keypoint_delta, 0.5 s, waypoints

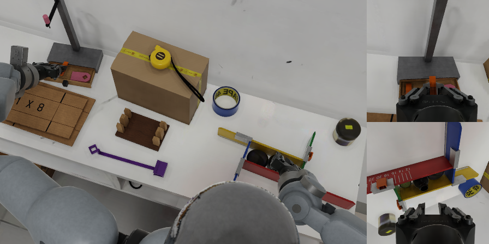R 277 1160 466, 7 73 68, -83 -34 45, 29. L -398 1231 816, 32 71 63, 94 -14 -31, 14. Camera 1300, 0 90 44, 100 0 0

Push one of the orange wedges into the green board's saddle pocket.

R412436497392491513430457509 L571518404535396544557418537
